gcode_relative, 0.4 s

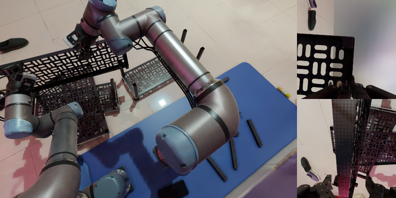R 569 57 454, 34 51 -79, -94 20 -28, 70. L 617 297 468, 98 -20 -3, 4 5 100, 3. Camera -2 24 1003, 34 -20 -92, -51 -86 0

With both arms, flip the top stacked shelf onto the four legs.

T1 G91 G1 X1.0 Y3.3 Z-1.2 A1.6 B4.8 C0.4 S69.8
T2 G91 G1 X0.0 Y0.0 Z0.0 A0.0 B0.0 C0.0 S0.0
